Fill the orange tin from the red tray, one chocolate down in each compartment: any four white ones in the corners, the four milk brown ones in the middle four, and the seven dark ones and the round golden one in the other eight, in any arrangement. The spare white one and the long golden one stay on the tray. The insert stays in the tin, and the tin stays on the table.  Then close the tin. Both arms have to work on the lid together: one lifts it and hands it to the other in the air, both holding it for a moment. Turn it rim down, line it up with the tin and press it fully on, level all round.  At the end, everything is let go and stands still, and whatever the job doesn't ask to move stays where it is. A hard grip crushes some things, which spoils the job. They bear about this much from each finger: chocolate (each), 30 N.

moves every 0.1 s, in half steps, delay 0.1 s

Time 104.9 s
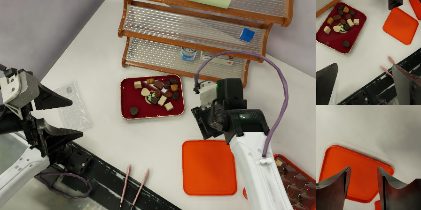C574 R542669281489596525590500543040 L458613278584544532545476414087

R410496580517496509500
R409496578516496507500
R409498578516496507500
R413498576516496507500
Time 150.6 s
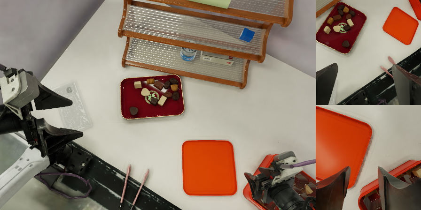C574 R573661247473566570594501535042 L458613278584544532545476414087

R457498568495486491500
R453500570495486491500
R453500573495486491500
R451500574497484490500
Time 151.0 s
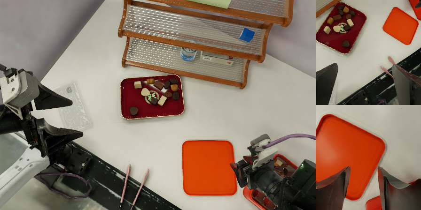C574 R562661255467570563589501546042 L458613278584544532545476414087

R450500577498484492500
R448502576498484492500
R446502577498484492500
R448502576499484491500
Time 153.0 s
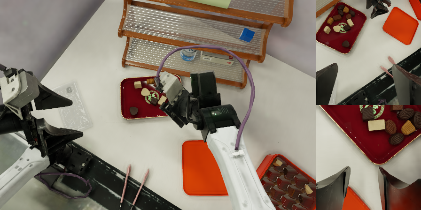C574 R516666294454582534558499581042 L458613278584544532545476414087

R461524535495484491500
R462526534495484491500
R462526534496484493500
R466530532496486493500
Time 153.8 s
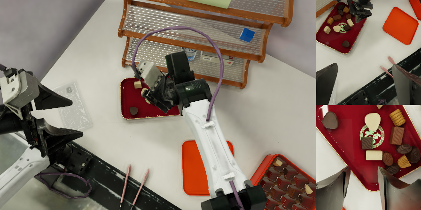C574 R503670304453584526548499588042 L458613278584544532545476414087

R483536518499492494500
R488534519500494496500
R491532517
R490530518
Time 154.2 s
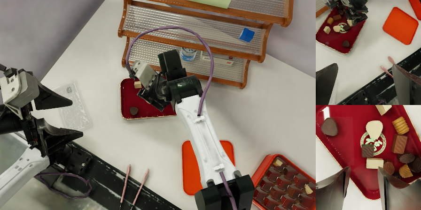C574 R500673306453585524546500589042 L458613278584544532545476414087

R489530516
R487530517
R488528514
R492524514
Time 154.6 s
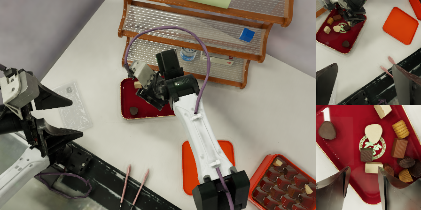C574 R499675307453585524546500589042 L458613278584544532545476414087

R494520513
R497518514
R498516513
R497518511
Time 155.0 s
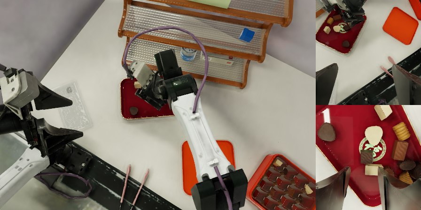C574 R498676308453585523545500589042 L458613278584544532545476414087

R497518511
R498516508
R497512507
R497502507
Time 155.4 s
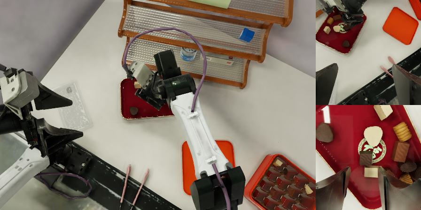C574 R498678308454586523545501589042 L458613278584544532545476414087

R498494508
R500494507
R500496504
hold
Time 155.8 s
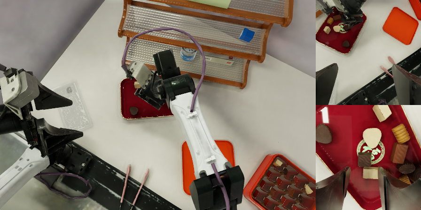C574 R498678309454586524545499590042 L458613278584544532545476414087

hold
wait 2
R498506497
R498512497498504501500
R497516495
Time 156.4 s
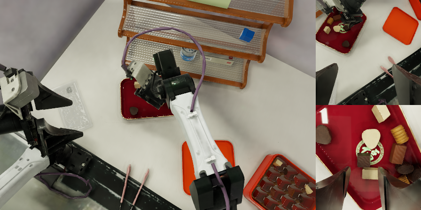C574 R498678309454585524544498590042 L458613278584544532545476414087

R498522492
R498526489495504499500
R498522489
R497522490
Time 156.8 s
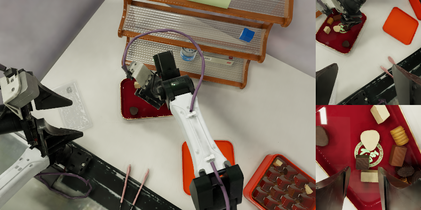C574 R497680310454585525544498590042 L458613278584544532545476414087

R498528489496504500500
R500530488495504499500
R500532488495504499500
R499526491496504500500
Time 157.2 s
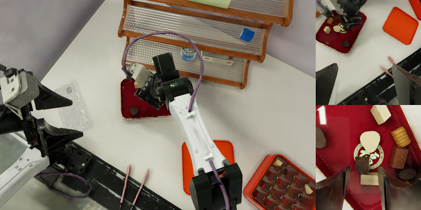C574 R497682310454585526545497589042 L458613278584544532545476414087

R498528489496504500500
R499532487493504500500
R500532488493504500500
R500526488495504499500
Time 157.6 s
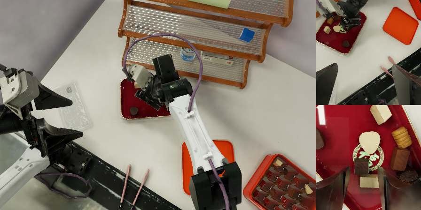C574 R497684310454585526545497589042 L458613278584544532545476414087

R499532487493504500500
R501536486493504500500
R501532486493504500500
R501528486493502500500
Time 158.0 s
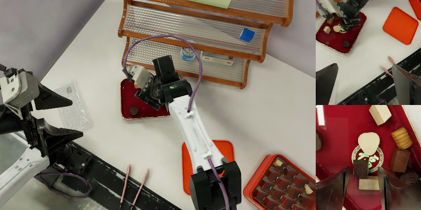C574 R497685310454585527545496589042 L458613278584544532545476414087

R501522486493502500500
R501520486493502500500
R501520486493502500500
R501522486493502500500
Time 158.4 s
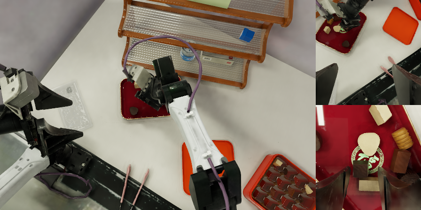C574 R497686310454585527545496589042 L458613278584544532545476414087

R501520486493502500500
R498514489493502500500
R497506495
hold
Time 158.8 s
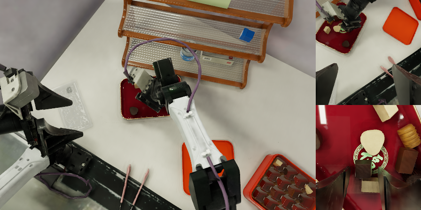C574 R497688309455586525546498589042 L458613278584544532545476414087

R499496498
R500492500
R498492501
R498492501
R498492501
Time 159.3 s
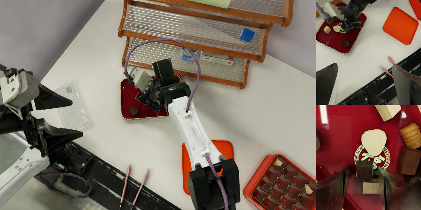C574 R497689308455586524546499589042 L458613278584544532545476414087

R499494503
R499494503
R499496503
R498496504
R499496503
R499496503
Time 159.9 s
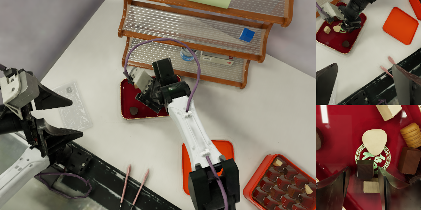C574 R497688308455586524546500589042 L458613278584544532545476414087

hold
hold
R500500500503500501477
R500500500503500501477
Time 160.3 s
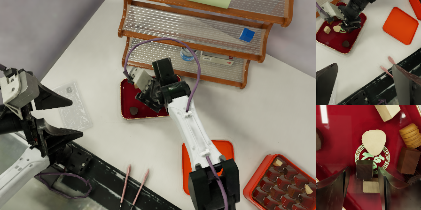C574 R497688309455586524546499589039 L458613278584544532545476414087

R500500500503500501484
R500500500500500500494
R501500497500500500494
R501500497500500500494
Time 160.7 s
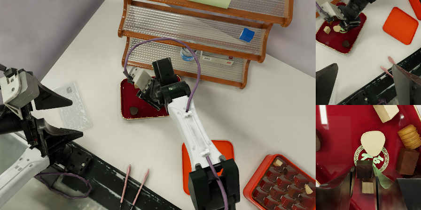C574 R497688309455586525546499589026 L458613278584544532545476414087

R501500497500500500504
hold
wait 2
R499490498
R497480499
